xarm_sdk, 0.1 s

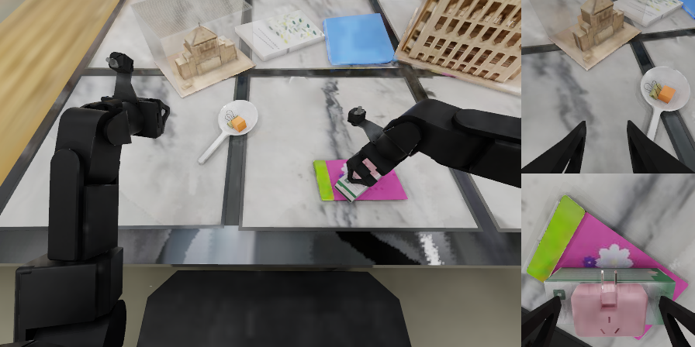R 502 -213 62, 12 10 -99, 63 -78 0, 98. L 591 255 153, 81 -14 -56, -17 -99 0, 41. Base. Camera 220 25 515, 50 1 -86, 1 -100 -1
right.set_servo_cartesian([502.1, -213.3, 62.2, 179.8, -9.1, 38.8])
right.set_gripper_position(835)
left.set_servo_cartesian([590.9, 255.0, 152.5, 179.7, -55.7, -9.6])
left.set_gripper_position(350)
base.move(0.0, 0.0, 0.0)

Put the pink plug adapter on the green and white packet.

right.set_servo_cartesian([498.2, -211.5, 67.6, 180.2, -8.3, 39.0])
right.set_gripper_position(850)
left.set_gripper_position(356)
